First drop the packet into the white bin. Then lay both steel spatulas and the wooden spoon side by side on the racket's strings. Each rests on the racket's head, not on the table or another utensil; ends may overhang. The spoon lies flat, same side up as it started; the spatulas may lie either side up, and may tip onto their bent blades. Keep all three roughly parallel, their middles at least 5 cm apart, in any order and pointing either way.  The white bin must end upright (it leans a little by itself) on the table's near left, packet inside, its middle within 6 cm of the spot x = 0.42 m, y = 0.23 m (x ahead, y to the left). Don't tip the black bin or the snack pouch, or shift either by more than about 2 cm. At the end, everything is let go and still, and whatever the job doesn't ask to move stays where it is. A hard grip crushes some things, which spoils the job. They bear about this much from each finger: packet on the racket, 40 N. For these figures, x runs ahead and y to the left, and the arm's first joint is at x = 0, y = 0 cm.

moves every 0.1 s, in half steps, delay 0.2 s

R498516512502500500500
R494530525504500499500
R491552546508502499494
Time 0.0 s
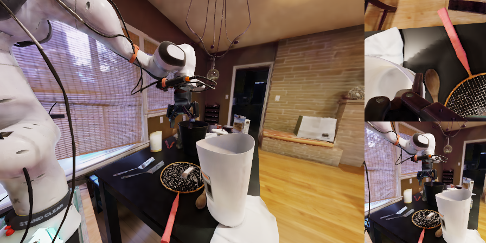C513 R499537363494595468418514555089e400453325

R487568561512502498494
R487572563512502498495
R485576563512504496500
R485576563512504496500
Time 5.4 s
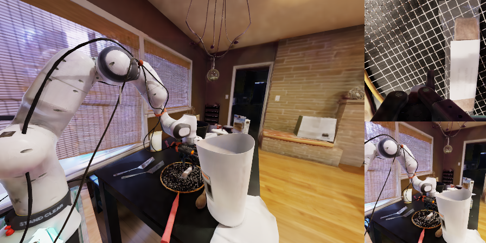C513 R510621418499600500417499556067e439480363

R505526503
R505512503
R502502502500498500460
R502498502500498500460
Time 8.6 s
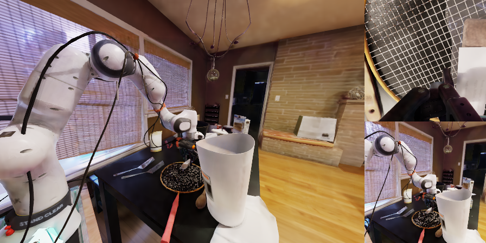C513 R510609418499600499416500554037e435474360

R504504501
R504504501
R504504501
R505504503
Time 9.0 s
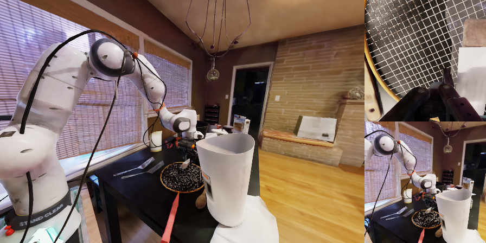C513 R510609418500600500416500554037e435474359

R502504502
R502504502
R502504502
R502504502
R502504502
R502504502
R502504502
R502504502
R502502502
R502502502
R503500504
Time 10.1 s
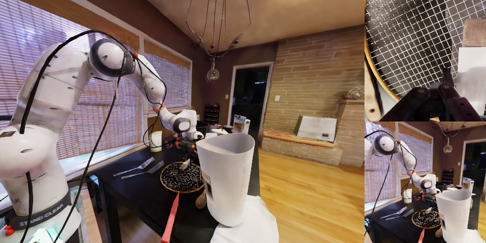C513 R510610418500600500416500554037e435474359

R503498504
R503498504
R497482492500502500490
R491468481500504500490
R482432462500510500490
R471400444500516500490
R465368427500520502490
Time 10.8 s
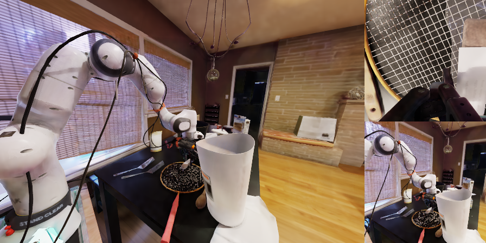C513 R511607418501600500417501555037e433472357

R459348419498520502490
R459380433499516504490
R466380438499516504490
R475382441499520504490
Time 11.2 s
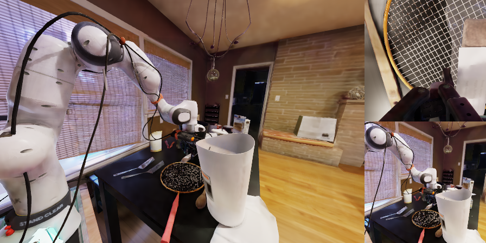C513 R511591411502600500421501562037e427466351

R494372444499522504490
R506360446498522502490
R521352454500522502490
R531350463500524502490
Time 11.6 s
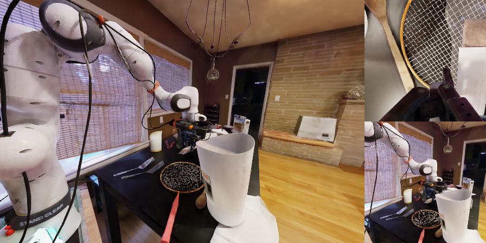C513 R512572404501600500428501569037e419460343

R541358461499524504490
R548364458499524504490
R560382442499524504490
R568398429499522504490
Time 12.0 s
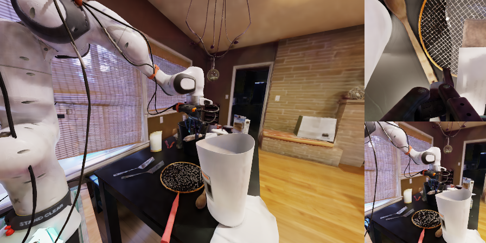C513 R520551398502600501436501577037e417458339

R567428421499516504490
R563454422499508506490
R558474428499502506490
R554492431499498506490
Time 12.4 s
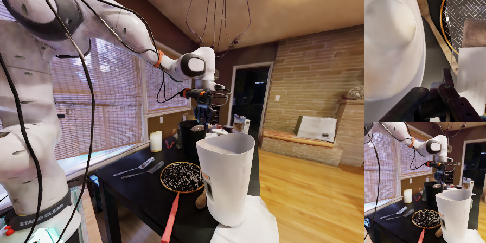C513 R530539386503600500444501583037e419458337

R550502432501498506490
R546506432501496506490
R530504455503496508490
R527504462503496508490
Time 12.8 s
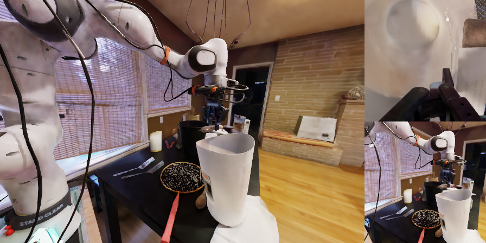C513 R539539374503600498444503583037e423460337

R522502470505496507490
R520502471505496507490
R518502473505498505490
R515502478505498505490
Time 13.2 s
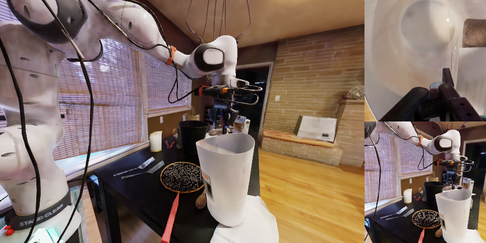C513 R543540368503600498444503583037e425461337

R510500486505498505490
R507500493505496505490
R505500495505496505490
R505500493505496507490
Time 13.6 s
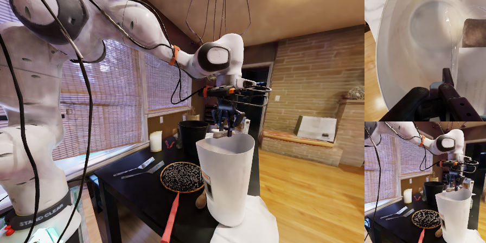C513 R546540363503600497444504583037e427462337

R505500493507496507490
R507500491507498507490
R503498495507498505490
R498498500505498505527
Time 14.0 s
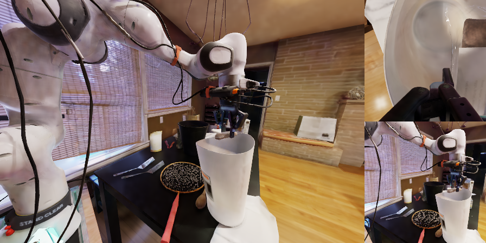C513 R547541361502600498444503583037e428462337

R495496507505496505527
R493496509505496505527
R493496509505496505520
R493498509505496505511
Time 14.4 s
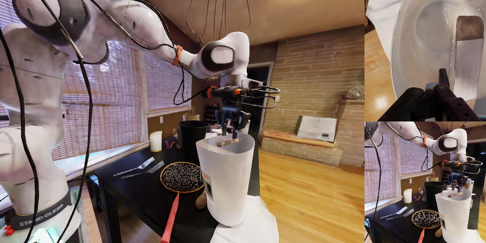C513 R548541360502600498444503583058e429462337

R495498507505498505500
R499500504
hold
hold
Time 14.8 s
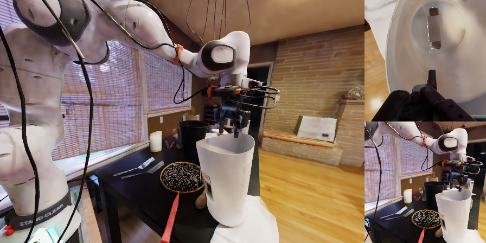C513 R547540361500600500443500582065e429463337

hold
hold
hold
hold
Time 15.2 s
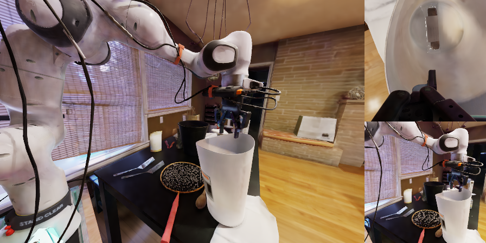C513 R547541362500600500443500582065e429463337

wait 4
R482498513
R465496526
R442496543500502500500
R420494557
R408492559500506498500
R402492558500506498500
R399492552497506496500
